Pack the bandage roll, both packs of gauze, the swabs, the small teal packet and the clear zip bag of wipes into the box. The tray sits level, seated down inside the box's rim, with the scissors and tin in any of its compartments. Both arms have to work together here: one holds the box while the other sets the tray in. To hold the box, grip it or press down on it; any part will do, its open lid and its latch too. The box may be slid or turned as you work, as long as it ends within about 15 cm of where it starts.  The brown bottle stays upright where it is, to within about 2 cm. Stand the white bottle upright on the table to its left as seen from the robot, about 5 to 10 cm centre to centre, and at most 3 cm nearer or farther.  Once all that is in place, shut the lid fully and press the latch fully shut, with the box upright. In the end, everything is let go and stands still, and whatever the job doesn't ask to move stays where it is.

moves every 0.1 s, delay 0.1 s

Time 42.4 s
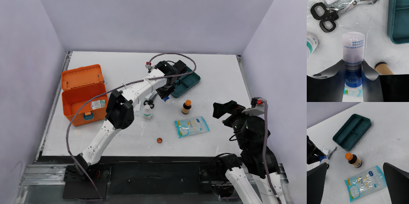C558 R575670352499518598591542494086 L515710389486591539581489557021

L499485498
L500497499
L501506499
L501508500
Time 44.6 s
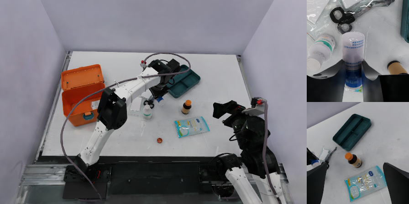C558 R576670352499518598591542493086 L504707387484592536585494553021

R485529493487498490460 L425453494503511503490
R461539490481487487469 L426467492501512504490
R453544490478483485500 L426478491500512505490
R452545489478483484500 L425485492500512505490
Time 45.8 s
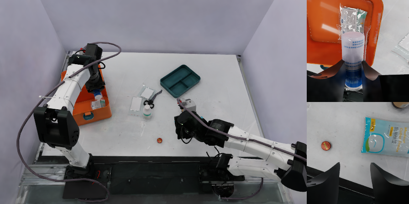C558 R533707341473576559593505536044 L431691381481591536593505538021

R445534485484478491500 L426500502506511507490
R452534486483478490500 L443515506507508507490
R459534488482477488500 L460529510508506506490
R473529495487483491500 L482543509508505504490
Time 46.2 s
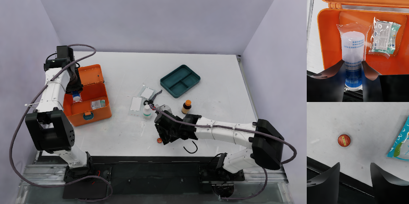C558 R517721337476589537585501553044 L408694379477590537593510535021

R485525499492489494500 L492547510509504502490
R498514498496494496500 L494547511510503502490
R501505499498497498500 L492546511510502502490
R502500499 L492546510509501502490
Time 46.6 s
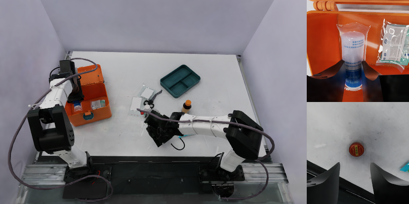C558 R512729336479594527578500562044 L406713378477590537594511533021

R502499499 L492548508507501501490
R502499500 L494546502503501500490
R502499500 L496541497500501500490
R502499500 L498525497500501500490
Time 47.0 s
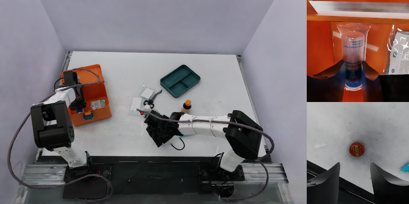C558 R512729336478594526578500562044 L405727377477590537594511533021

R502499500 L499513497500501500490
R502499500 L499506498501501500514
R502499500 L499504498501501500514
R502499499 L499505497501501500512
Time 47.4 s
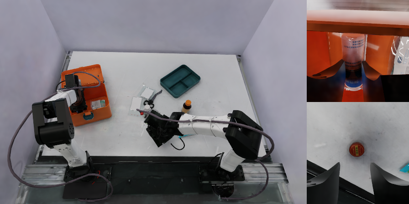C558 R512729336478594526578501563044 L405730377477590536594511533032

L499505497
L500505497
L500505496
L500504496
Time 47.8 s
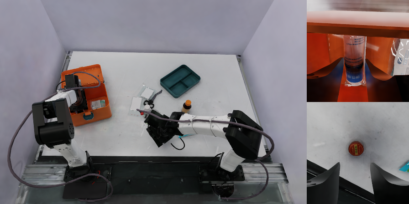C558 R513728336479594526578500563044 L405731376477590537594511533033

L500503494498501499500
L501502491497500499500
L504485487494500498500
L507470482492500498500
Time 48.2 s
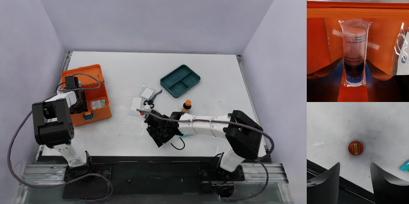C558 R513728336479594525578500563044 L404732375477591535594511532033

L508450485493500498500
L509433490495499499500
L509425496
L510425495498500499500
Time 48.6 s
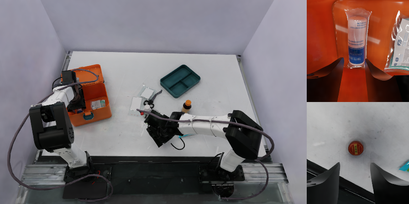C558 R513728336479594525578500563044 L405717374478592532594511532033

L510431492497500499500
L510435490497500499500
L507442497500500500500
L505447504504500500500
